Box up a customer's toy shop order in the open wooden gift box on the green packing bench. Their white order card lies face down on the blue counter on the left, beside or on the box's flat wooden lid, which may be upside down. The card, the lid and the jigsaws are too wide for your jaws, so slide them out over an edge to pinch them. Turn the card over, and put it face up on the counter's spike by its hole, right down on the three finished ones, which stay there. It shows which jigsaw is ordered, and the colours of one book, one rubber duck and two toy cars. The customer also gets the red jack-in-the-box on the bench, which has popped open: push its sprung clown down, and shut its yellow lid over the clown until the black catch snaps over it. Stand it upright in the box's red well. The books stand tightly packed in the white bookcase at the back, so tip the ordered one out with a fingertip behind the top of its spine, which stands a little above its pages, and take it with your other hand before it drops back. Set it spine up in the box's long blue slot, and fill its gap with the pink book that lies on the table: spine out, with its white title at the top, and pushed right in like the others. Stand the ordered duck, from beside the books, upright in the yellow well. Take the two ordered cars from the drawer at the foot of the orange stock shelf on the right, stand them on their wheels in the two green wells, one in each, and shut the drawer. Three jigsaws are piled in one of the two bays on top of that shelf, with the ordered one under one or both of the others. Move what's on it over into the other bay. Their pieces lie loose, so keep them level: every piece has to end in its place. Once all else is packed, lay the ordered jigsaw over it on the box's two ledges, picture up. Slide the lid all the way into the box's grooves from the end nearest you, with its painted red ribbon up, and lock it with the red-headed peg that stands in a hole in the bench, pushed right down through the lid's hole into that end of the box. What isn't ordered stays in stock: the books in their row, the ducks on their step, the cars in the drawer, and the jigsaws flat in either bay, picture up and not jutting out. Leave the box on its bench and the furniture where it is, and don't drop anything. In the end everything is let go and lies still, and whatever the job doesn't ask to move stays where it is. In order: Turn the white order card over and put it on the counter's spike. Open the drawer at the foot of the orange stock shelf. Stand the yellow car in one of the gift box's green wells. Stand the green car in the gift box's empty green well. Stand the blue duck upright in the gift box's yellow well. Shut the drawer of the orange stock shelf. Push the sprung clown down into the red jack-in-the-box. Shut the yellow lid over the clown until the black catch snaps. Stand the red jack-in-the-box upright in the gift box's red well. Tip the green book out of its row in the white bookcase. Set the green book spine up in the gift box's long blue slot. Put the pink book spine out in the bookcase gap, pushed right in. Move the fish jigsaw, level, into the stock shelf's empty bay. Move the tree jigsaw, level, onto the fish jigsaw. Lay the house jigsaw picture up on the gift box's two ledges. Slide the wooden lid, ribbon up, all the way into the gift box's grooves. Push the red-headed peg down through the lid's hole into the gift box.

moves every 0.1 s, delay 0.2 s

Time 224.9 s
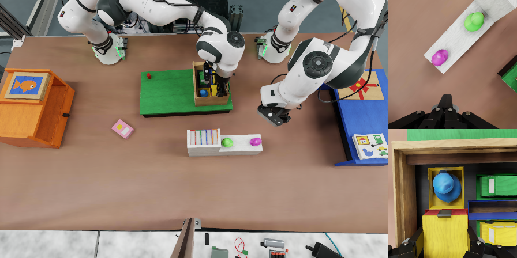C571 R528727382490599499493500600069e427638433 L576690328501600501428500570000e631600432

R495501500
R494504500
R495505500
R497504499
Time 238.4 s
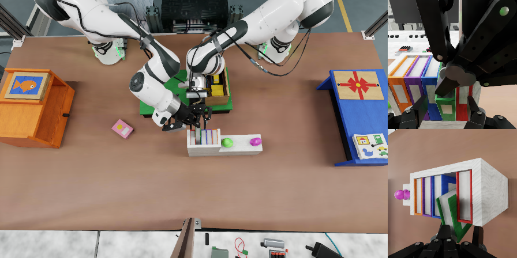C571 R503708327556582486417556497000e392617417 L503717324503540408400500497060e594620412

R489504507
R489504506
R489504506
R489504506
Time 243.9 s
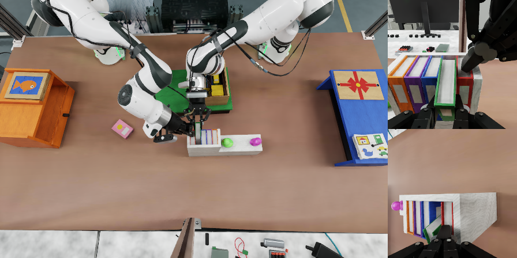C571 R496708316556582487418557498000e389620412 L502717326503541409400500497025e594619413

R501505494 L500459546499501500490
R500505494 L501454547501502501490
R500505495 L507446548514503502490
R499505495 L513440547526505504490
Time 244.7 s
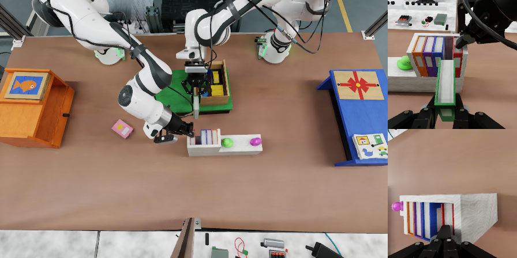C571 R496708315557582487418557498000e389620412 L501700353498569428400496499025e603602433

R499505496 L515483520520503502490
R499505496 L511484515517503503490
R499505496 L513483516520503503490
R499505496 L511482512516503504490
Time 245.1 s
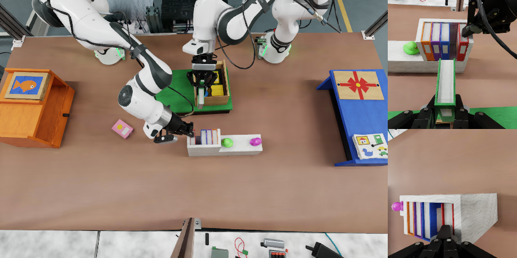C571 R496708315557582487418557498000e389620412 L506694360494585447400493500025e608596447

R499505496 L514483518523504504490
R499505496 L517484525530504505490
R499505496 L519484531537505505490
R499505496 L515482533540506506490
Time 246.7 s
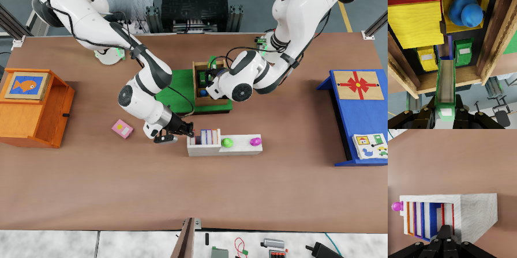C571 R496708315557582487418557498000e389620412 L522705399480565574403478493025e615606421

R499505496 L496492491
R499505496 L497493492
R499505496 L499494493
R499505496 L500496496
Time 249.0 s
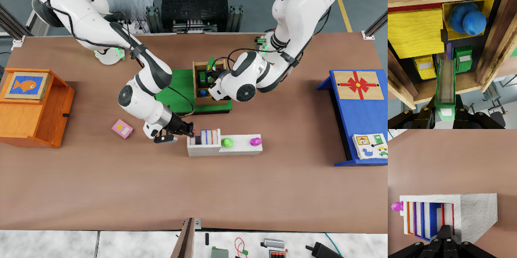C571 R496708315557582487418557498000e389620412 L522709399475565572404474490025e614606422

R499505496 L497516497509505500490
R499505496 L498513498507504499490
R499505496 L498511499504503499490
R499505496 L499508500502503498490
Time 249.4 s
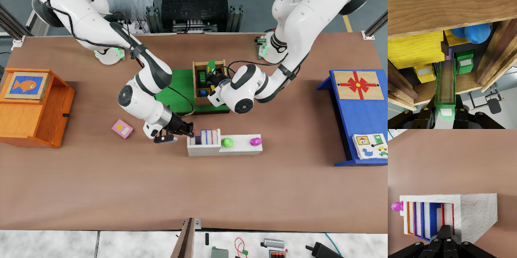C571 R496708315557582487418557498000e389620412 L521712398475556579404473489025e615612414

R499505496 L500507501501503498490
R499505496 L500507501500503498490
R499505496 L500507501500502498490
R499505496 L500506501
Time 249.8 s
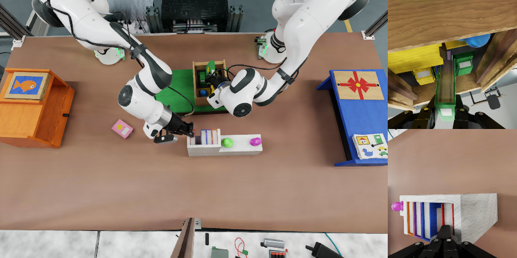C571 R496708315557582487418557498000e389620412 L521713398475555580404473489025e614614411

R499505496 L499505500
R499505496 L499503500
R499505496
R499505496
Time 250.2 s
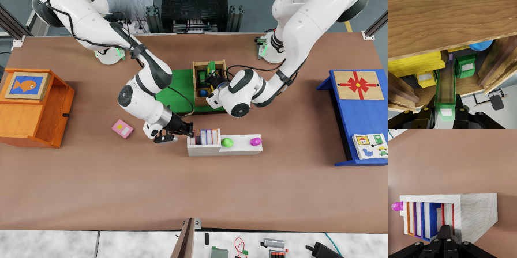C571 R496708315557582487418557498000e389620412 L521714398478555580404474491025e614615410

R499505496
R499505496 L502500500
R499505496 L504501500498499500490
R499505496 L504503499497499498490
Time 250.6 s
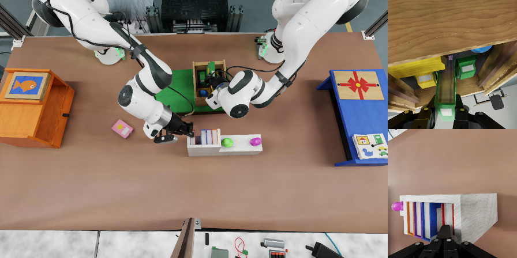C571 R496708315557582487418557498000e389620412 L521715398478555581404474491025e614616409

R499505496 L504505498497499496490
R499505496 L502506498497499492490
R499505496 L500507497497500489490
R499505496 L497507496498500487490
R499505496 L494506495499501487490
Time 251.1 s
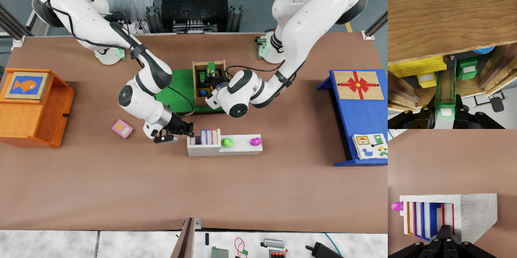C571 R496708315557582487418557498000e389620412 L522716398481557580402480491025e613616409

R499505496 L494506496498501489490
R499505496 L495507496497500491490
R499505496 L496507497496500492490
R499505496 L497507497496500492490
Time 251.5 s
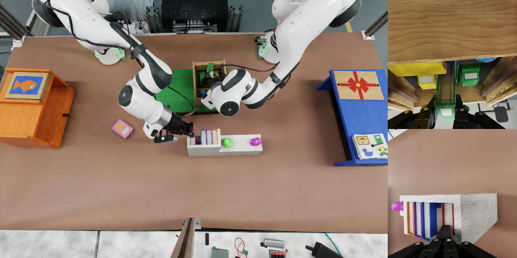C571 R496708315557582487418557498000e389620412 L520717398488560579401491491025e610617408

R499505496 L498510499492500494490
R499505496 L498514502489500496490
R499505496 L499514502490500498490
R499505496 L500516503491500499490
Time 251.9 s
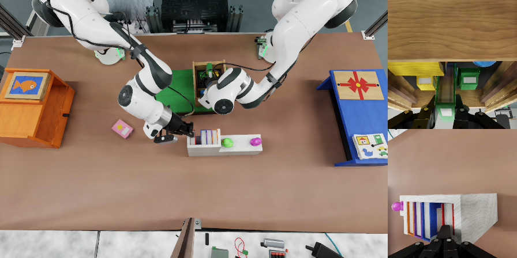C571 R496708315557582487418557498000e389620412 L519718398492563577400498492025e608618408

R499505496 L500519504492500500490
R499505496 L500522505493500500490
R499505496 L500524506493500500490
R499505496 L500524508494500500490
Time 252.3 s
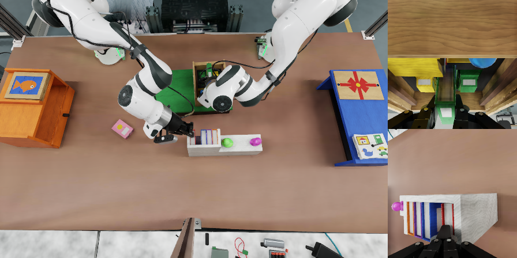C571 R496708315557582487418557498000e389620412 L518719397493566575400499492025e608617409

R499505496 L500523510494500500490
R499505496 L500520512495501500490
R499505496 L500518513496501500490
R499505496 L500517513496501500490
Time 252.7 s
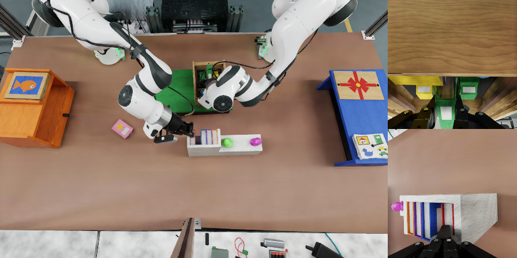C571 R496708315557582487418557498000e389620412 L518721396492568573400499491025e608617409

R499505496 L500517513496501500490
R499505496 L500517513496501500490
R499505496 L500517513496501500490
R499505496 L500516513496501500490
R499505496 L500516513496501500490
R499505496 L500507511497501500490
R499505496 L500498508
R499505496 L500488505499500500490
R499505496 L500479502
R499505496 L502464502499500506490
R499505496 L504451501497499512490
R499505496 L506443501496499520490
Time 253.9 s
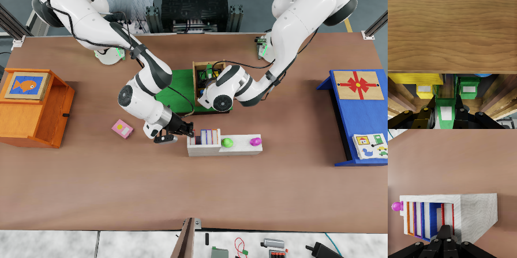C571 R496708315557582487418557498000e389620412 L518720396493568573400499491025e608616410

R499505496 L509440503493499526490
R499505496 L511458504493499520490
R499505496 L515479506494499511490
R499505496 L511495506496499506490
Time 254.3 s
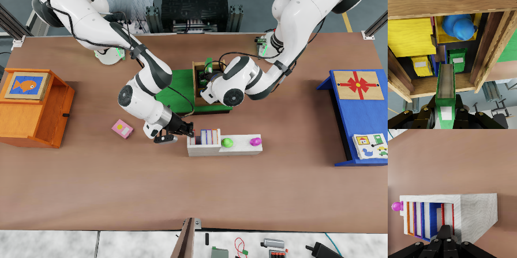C571 R496708315557582487418557498000e389620412 L517704395481566573402482491025e611610417

R499505496 L505501506498499504490
R499505496 L502502504498499504490
R499505496 L501501501498498505490
R499505496 L502499500498498504490
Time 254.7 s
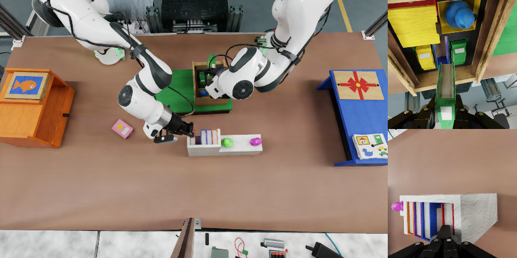C571 R496708315557582487418557498000e389620412 L520701397479567571403477492025e613605424

R499505496 L504498500498499502490
R499505496 L505498499
R499505496 L503498500
R499505496
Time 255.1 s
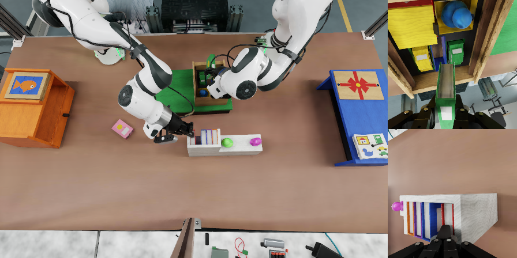C571 R496708315557582487418557498000e389620412 L520701397475567570404474491025e614604425

R499505496
R499505496 L498501500
R499505496 L498501499
R499505496 L498501499
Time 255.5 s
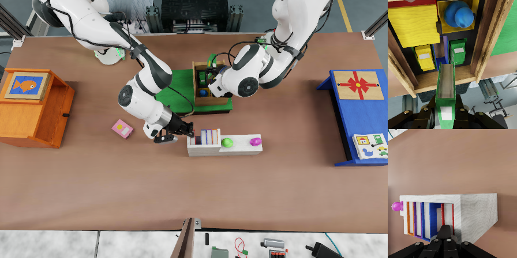C571 R496708315557582487418557498000e389620412 L521701397476568569404474491025e614603427

R499505496 L497504498494498500490
R499505496 L497507497487496500490
R499505496 L498509500482495500490
R499505496 L501510504479495498490
R499505496 L504511508481496497490
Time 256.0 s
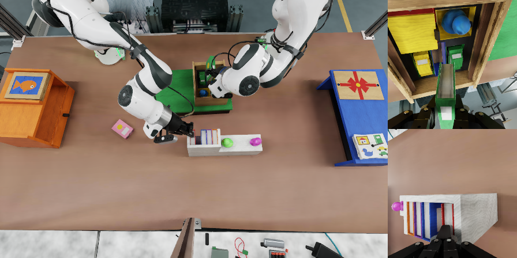C571 R496708315557582487418557498000e389620412 L520703395472571564404472490025e613602430

R499505496 L506514511484497497490
R499505496 L506515512491499498490
R499505496 L505516513497501498490
R499505496 L502511509
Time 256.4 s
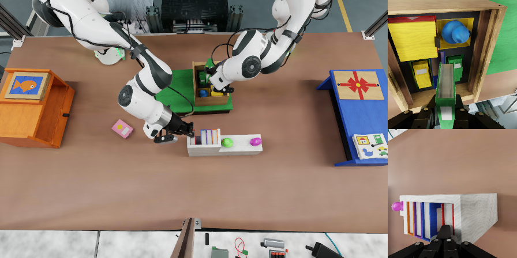C571 R496708315557582487418557498000e389620412 L520707397471582549405472490025e612597441

R499505496 L499510503507502501490
R499505496 L497509499511503501490
R499505496 L496510497514504502490
R499505496 L495509495515505502490
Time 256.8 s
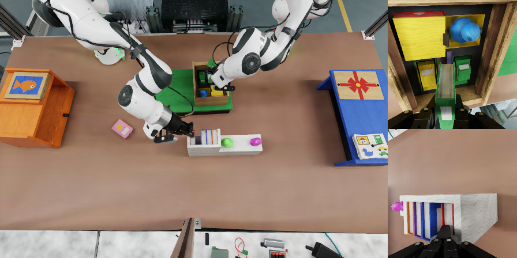C571 R496708315557582487418557498000e389620412 L522710399472582550404473490025e612597442

R499505496 L495509494514506502490
R499505496 L495508494513506501490
R499505496 L496508495512506500490
R499505496 L496505496509505500490
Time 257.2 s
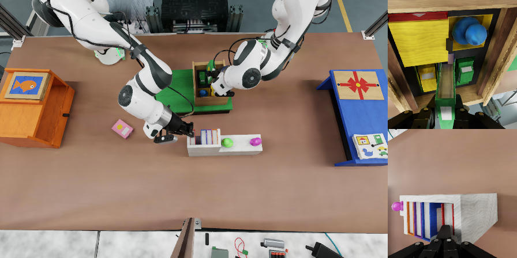C571 R496708315557582487418557498000e389620412 L522713398470574560405472488025e613600432

R499505496 L497503497506505499490
R499505496 L497501498503504499490
R499505496 L498499499502504498490
R499505496 L499498499501504498490
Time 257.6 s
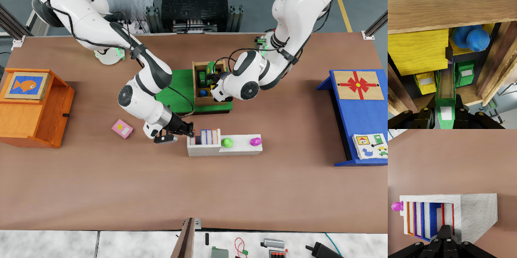C571 R496708315557582487418557498000e389620412 L521715397470570565405471487025e614604425

R499505496 L499498499501504498490
R499505496 L499499499501503498490
R499505496 L498500499
R499505496 L498501499
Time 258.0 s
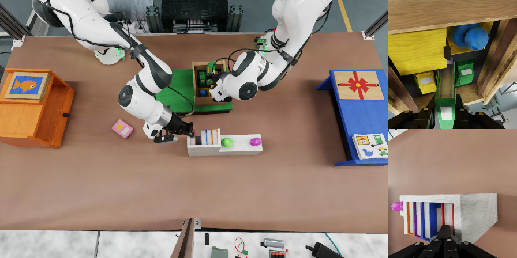C571 R496708315557582487418557498000e389620412 L521715397473570566405471491025e613604424

R499505496 L501502498
R499505496 L504503498499499499490
R499505496 L505504498497499497490
R499505496 L504504498496499495490
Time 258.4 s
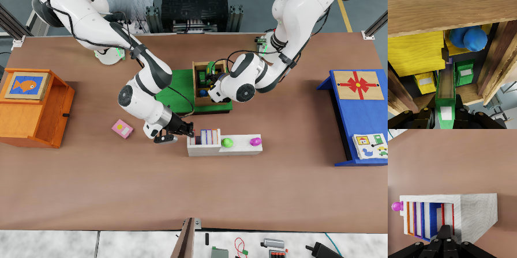C571 R496708315557582487418557498000e389620412 L521715397474569567404472491025e613605423

R499505496 L500504498497499492490
R499505496 L496504497497499490490
R499505496 L495504497498500488490
R499505496 L495504497499500487490
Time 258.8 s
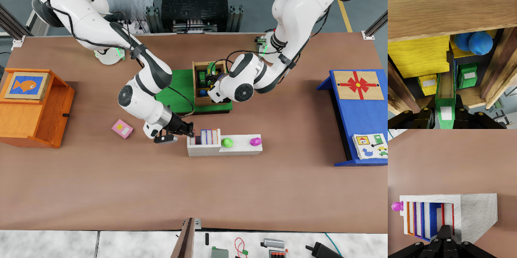C571 R496708315557582487418557498000e389620412 L521716397478572566403479491025e612606422

R499505496 L495505498499500489490
R499505496 L495506498498499491490
R499505496 L496506499497499492490
R499505496 L496505500496499493490
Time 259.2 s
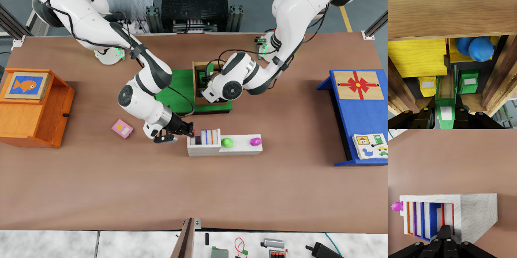C571 R496708315557582487418557498000e389620412 L520718396487575565401490492025e609608420

R499505496 L497506501492500495490
R499505496 L498508503489500497490
R499505496 L498506502490499499490
R499505496 L501507503492499500490
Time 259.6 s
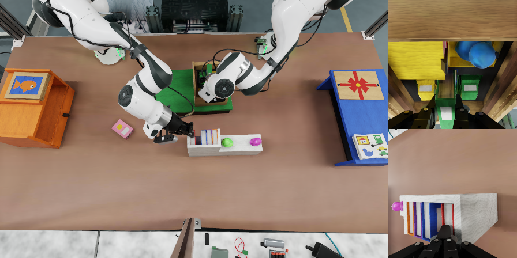C571 R496708315557582487418557498000e389620412 L518720397493578562400497492025e607609419

R499505496 L501507503493499501490
R499505496 L501509503493499502490
R499505496 L501510504493499502490
R499505496 L501510504494499501490
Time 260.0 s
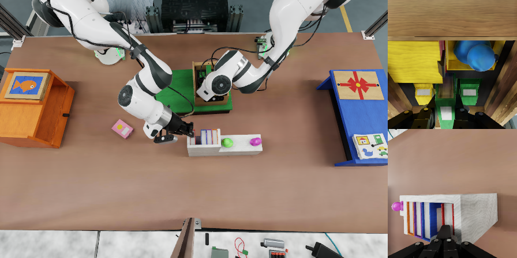C571 R496708315557582487418557498000e389620412 L518723397494580559400498493025e606609420

R499505496 L501508504494499501490
R499505496 L501505503495499501490
R499505496 L501503502495499501490
R499505496 L501501502495499501490
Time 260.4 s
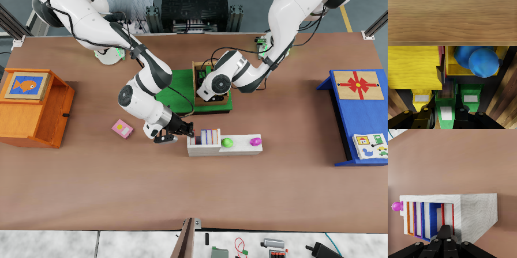C571 R496708315557582487418557498000e389620412 L518725398494581558400498492025e606609420

R499505496 L501501502495499501490
R499505496 L501501502495499501490
R499505496 L501501502495499501490
R499505496 L501500502496499501490
R499505496 L501499502497499501490
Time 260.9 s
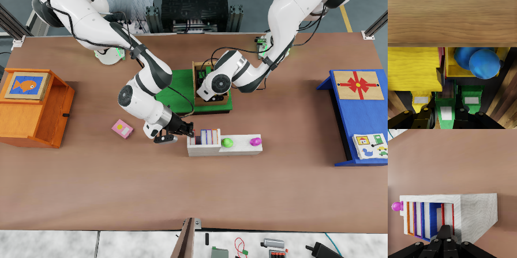C571 R496708315557582487418557498000e389620412 L518726398494582557400498492025e606608421

R499505496 L501499502
R499505496 L501498502501500501514
R499505496 L501498502502500501506
R499505496 L500498502502500501506
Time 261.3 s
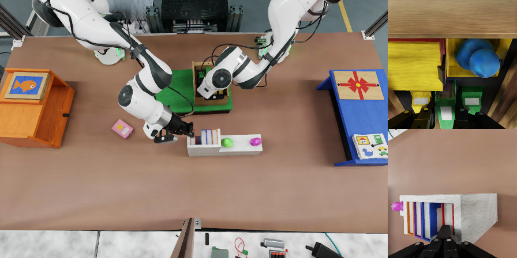C571 R496708315557582487418557498000e389620412 L518726398493585553400497492025e606607423

R499505496
R499505496 L500502502
R499505496 L500502501
R499505496
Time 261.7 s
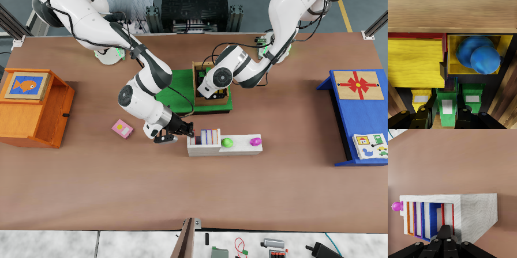C571 R496708315557582487418557498000e389620412 L518725398493584553400497491031e606606424

R499505496
R499505496
R499505496
R499505496
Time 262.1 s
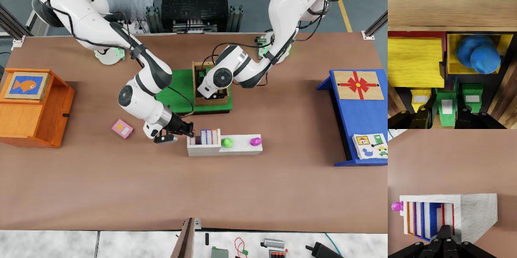C571 R496708315557582487418557498000e389620412 L518725399493584553400497491031e606606424

R499505496
R499505496
R499505496
R499505496
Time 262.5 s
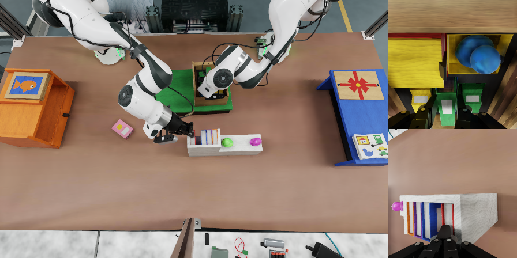C571 R496708315557582487418557498000e389620412 L518725399492584554400496491031e606606424

R499505496
R499505496
R499505496
R493491497 L500486499
R487478498 L500471498
R478465501499498503500 L500449495
R468451504499497504500 L500428491
R446453514498491508500 L501409485
R427461524497484512500 L503397481496500499500
R410477532496479516500 L513407462487500498500
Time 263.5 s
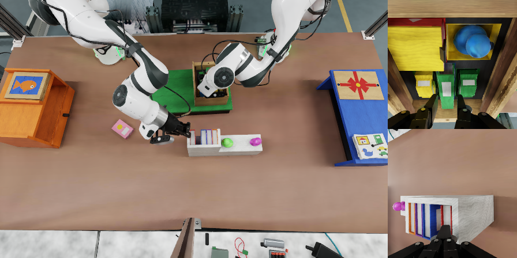C571 R492703314556582488417556496000e387618413 L518715398492582557400496492031e607605426

R400489537495477518500 L520421445479500497500
R397496540494475520500 L531447427471500495500
R397498541494475520500 L540467415465501494500
R397498541494475520500 L543479409463502494500
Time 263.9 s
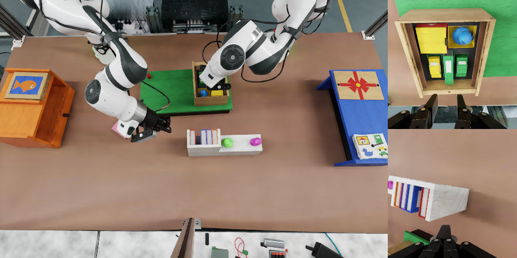C571 R468698319548588496414545476000e379609420 L520690386492588547400494493031e609600434

R397497540494475520500 L544483406461502494500
R396496539494475521500 L545484407461502494500
R396495538494475521500 L546484409460502494500
R397499538494475520500 L535485439471502495500
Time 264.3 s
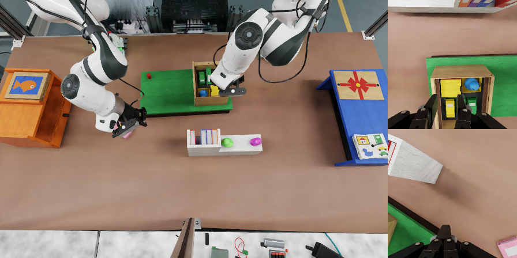C571 R440701327532595503419529450000e373603430 L531684359496599514400496496031e611598439

R399502538494476520500 L524487469482501496500
R407519536494478518500 L514487490490501496500
R416534534494480516500 L509487496492500496500
R440555525495487512500 L507488497493500496500
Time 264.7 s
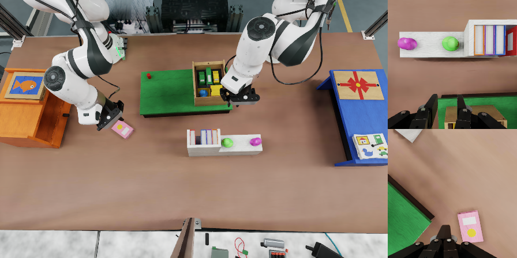C571 R412705335514599504432513428000e369598439 L539683341497599490400497498031e612597442

R459570519496492509500 L506488497494500497500
R477579511497496506500 L505490499495500498500
R488585504497498504500 L503493500497499499500
R493559499498499503500 L502497500
